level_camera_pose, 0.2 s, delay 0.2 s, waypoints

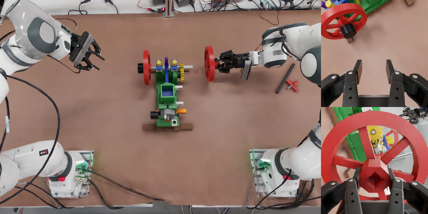R 261 912 562, -99 10 -4, -10 -94 31, 45. L -295 742 467, 42 91 0, -46 21 -86, 43. Camera 1042, -3 94 33, 100 3 0
R565728390401510496490406531045 L426685367542591500454521414043

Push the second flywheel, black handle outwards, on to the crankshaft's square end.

R556725386400500501500411546005
